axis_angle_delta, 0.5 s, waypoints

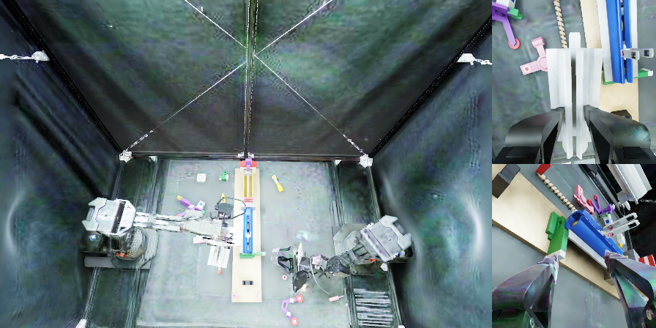R -45 -125 95, 20 93 -32, 62 14 77, 48. L -16 92 182, 4 0 -100, -17 -99 -1, 21. Camera -208 17 1216, 45 -1 -89, 2 -100 2

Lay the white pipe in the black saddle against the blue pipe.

right position: 0.0 0.0 0.0; gripper: 4.8
left position: -10.8 -9.2 -0.5; rotation: -0.12 0.19 0.97 6.4; gripper: 0.0
